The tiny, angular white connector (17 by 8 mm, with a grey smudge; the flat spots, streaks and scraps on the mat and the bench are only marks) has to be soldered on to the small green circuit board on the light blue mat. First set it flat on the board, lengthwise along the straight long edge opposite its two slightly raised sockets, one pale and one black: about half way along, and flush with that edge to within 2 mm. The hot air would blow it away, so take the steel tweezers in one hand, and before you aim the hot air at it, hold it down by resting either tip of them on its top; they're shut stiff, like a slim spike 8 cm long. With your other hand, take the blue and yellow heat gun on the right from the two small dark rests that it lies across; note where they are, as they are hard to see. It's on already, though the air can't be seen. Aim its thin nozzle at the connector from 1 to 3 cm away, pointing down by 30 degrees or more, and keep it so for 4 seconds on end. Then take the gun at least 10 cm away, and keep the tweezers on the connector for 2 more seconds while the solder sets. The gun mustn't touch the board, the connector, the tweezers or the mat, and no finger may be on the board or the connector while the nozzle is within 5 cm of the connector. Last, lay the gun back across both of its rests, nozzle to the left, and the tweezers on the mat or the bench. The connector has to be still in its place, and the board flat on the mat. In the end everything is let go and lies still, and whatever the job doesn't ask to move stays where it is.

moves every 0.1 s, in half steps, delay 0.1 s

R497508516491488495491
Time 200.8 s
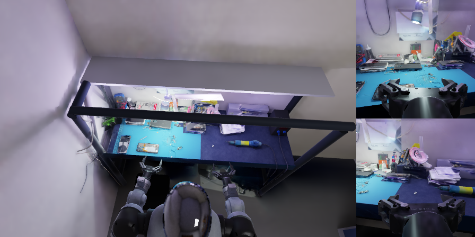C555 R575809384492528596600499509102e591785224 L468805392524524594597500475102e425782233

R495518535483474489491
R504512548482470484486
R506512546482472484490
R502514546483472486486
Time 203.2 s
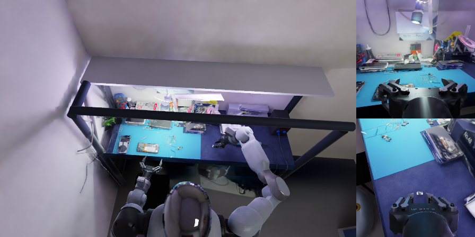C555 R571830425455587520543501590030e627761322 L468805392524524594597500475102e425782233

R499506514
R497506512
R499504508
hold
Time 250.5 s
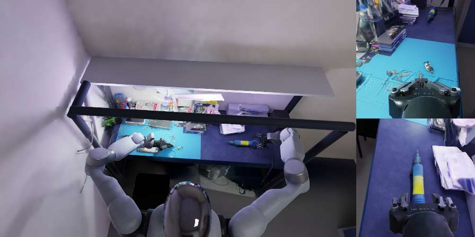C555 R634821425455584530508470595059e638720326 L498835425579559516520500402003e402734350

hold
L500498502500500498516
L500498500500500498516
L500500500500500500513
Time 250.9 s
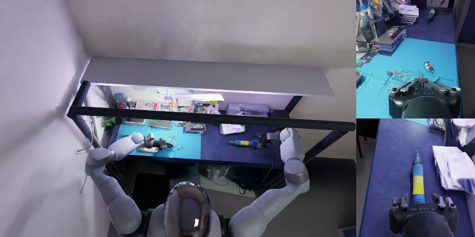C555 R634821425455584530508470595059e638721326 L498835425579559516520500402016e402734350

hold
hold
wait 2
L500482500
L498466498
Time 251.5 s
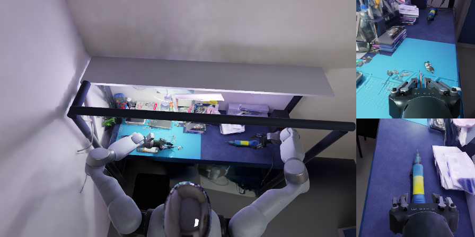C555 R634821425455584530508470595059e638721326 L498835424579559516520499402018e401733349

L480444498502500500512
L463434491500500500512
L473456494500500500509
L494484499
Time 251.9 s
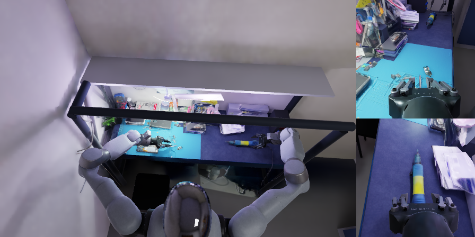C555 R634821425455584530508470595059e638721326 L492824425579559517521500402029e397729346

L504502496
L500502498
hold
hold
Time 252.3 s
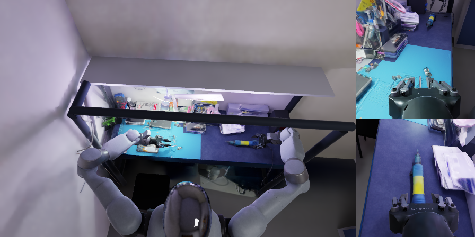C555 R634821425455584530508470595059e638721326 L493824424579559516520500402029e396728346

hold
hold
hold
hold
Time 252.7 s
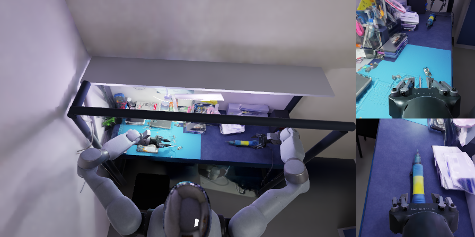C555 R634821425455584530508470595059e638721326 L493824424579559516520500402029e396728346

hold
hold
hold
hold
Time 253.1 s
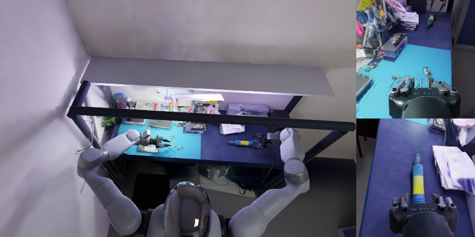C555 R634821425455584530508470595059e638721326 L493824424579559516520500402029e396728346

hold
hold
hold
hold
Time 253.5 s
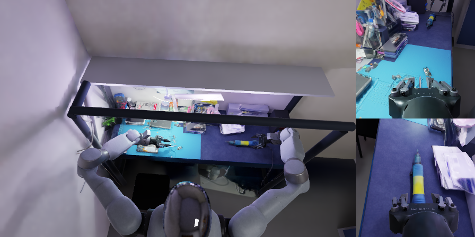C555 R634821425455584530508470595059e638721326 L493824424579559516520500402029e396728346

done
